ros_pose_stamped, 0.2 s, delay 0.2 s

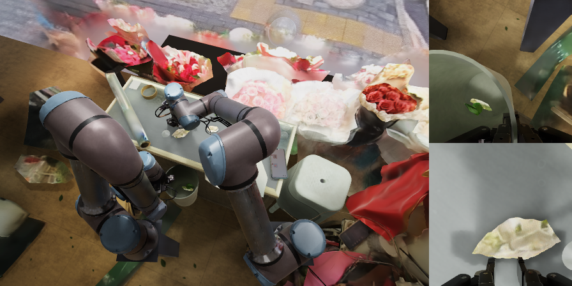R 553 178 14, 10 4 -99, -34 94 0, 29. L 261 251 -76, 0 -7 -100, -18 98 -7, 5. Camera -81 -23 1033, 46 3 -89, 2 -100 -2
right_pose: {position: {x: 0.5527, y: 0.1781, z: 0.0135}, orientation: {x: -0.172, y: 0.984, z: 0.011, w: 0.054}}
right_gripper: {position: 0.0289}
left_pose: {position: {x: 0.2608, y: 0.2507, z: -0.0761}, orientation: {x: 0.091, y: -0.995, z: 0.035, w: 0.001}}
left_gripper: {position: 0.0054}

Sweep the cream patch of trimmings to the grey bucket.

right_pose: {position: {x: 0.4685, y: 0.1450, z: 0.0161}, orientation: {x: -0.022, y: 0.999, z: 0.001, w: 0.034}}
right_gripper: {position: 0.0295}
left_pose: {position: {x: 0.2610, y: 0.2504, z: -0.0762}, orientation: {x: 0.091, y: -0.995, z: 0.035, w: 0.001}}
left_gripper: {position: 0.0005}
